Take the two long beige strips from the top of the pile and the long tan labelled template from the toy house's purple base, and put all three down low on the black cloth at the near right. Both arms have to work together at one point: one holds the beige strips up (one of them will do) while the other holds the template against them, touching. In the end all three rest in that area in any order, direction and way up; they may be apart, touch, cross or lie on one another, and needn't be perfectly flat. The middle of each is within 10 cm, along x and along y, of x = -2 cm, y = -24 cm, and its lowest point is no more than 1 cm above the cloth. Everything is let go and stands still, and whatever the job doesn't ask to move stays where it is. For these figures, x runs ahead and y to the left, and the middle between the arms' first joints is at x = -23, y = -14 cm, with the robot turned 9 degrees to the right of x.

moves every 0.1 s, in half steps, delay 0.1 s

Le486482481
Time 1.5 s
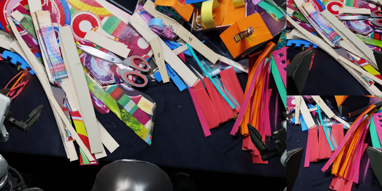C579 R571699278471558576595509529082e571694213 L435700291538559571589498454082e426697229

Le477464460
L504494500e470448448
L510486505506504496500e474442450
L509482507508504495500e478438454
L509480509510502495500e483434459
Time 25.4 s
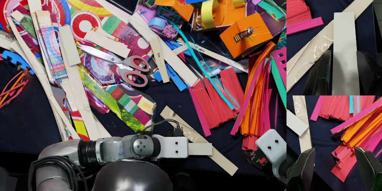C579 R569717265464580548579499561050e573685201 L531740263578563499497503400032e452707256

R507494507503504508500 L505500490
R506494505502502506500e506484499 L505502490
R505494508502502506500e508482499 L505502490
R505494508502504506500 L505502490
R504498506503504508500 L505502490
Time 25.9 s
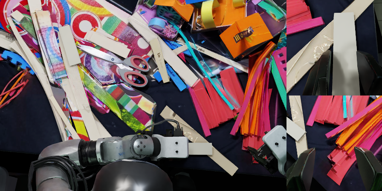C579 R570715267462577550580501560050e574683202 L532740263578563499497503400032e452707256

L505502490
L505500490
L503500488
L503500488
L503500488
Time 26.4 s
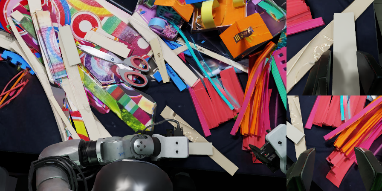C579 R571715268461576551581502559050e574683202 L532740263578563499497503400032e452707256

L503500488
L503500488
L503500488
L503500490
L503500492
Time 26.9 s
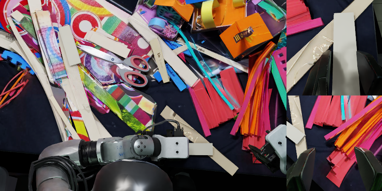C579 R571715267461576551581502559050e574683202 L532740262578562499496503400032e453707256

L501500494
L502500496
hold
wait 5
L500500500500500500514
L500500500500500500507
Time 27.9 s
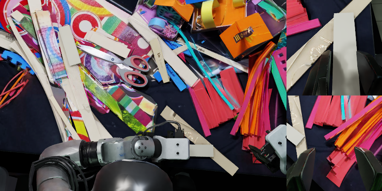C579 R571715267461576551581502559050e574683202 L532740262578562498496503400035e453707256

hold
hold
hold
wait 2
L496486500
L492472501
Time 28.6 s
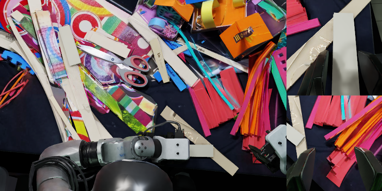C579 R571715267461576551581502559050e574683202 L532740261578563498495503400039e452707256

L484450503
L475440508
L461440515500494500500
L450444520500490498500
L438454529500482496500
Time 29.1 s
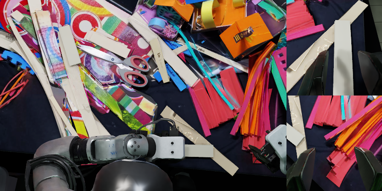C579 R571715267461576551581502559050e574683202 L526729263578562500498502400039e448704257

L434458530499480494500
L438464531500480496500
L439466535502478496500
L437470535499476494500
L435474536499476494500
